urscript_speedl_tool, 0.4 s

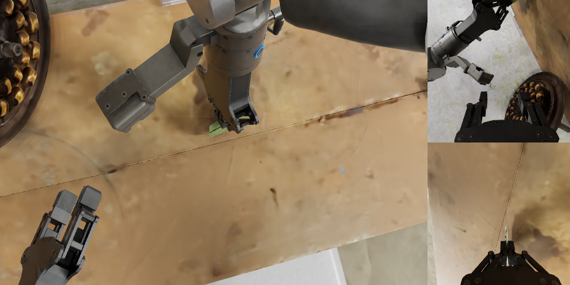R 167 824 162, 16 95 -27, -46 31 83, 2. L 5 731 58, 36 16 92, -41 91 0, 45. Camera 867, 18 97 16, 98 -18 0

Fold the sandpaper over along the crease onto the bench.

speedl(in_tool([-0.001, 0.019, 0.001, -0.01, -0.01, 0.00]), a=5) # right
rq_move(255) # right
speedl(in_tool([0.000, 0.000, 0.000, 0.00, 0.00, 0.00]), a=5) # left
rq_move(94) # left
